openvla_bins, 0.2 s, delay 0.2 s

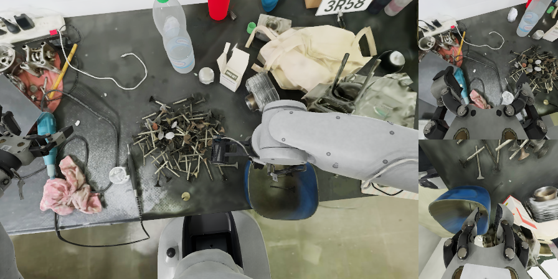R 126 37 608, -1 20 98, 8 -98 20, 34. L -389 -41 510, 12 -69 71, 99 15 -2, 121. Camera 755, -1 -17 -99

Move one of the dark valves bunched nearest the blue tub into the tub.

118 124 145 130 118 130 72 128 128 128 128 128 128 255
